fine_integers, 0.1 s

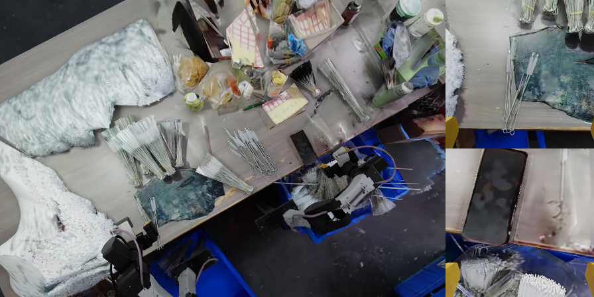R 127 -557 119, 57 5 -82, 16 -99 6, 92. L 273 281 297, 45 1 -89, 1 -100 0, 94. Camera 286 -95 1341, 10 -5 -99, -49 -87 0
12697,-55735,11931,29829,2661,9319,9233,27345,28053,29737,-30531,-213,-7206,9400

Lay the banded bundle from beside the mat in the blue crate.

18411,-50464,13957,30828,2728,8424,9294,27348,28050,29737,-30529,-193,-7220,9400
